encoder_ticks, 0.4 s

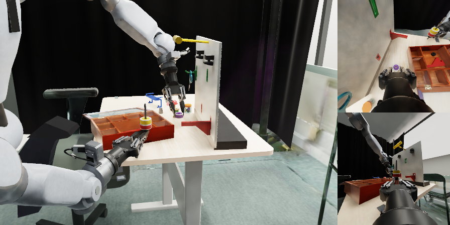R joints -39 68 -55 74 24 44 17, 411 151 64, 63 75 20, 76 -65 0, 16. L joints 145 44 -59 -53 -71 -16 51, 562 369 50, 14 -48 -87, -97 -26 -1, 35. Camera 350 -734 406, 15 94 -30, 99 -15 0
1604,2817,1424,2885,2322,2551,2246,16,3703,2553,1375,1440,1242,1867,2623,35

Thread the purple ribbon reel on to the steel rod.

1604,2817,1424,2885,2322,2551,2246,0,3465,2434,1453,1127,1331,1996,2543,20
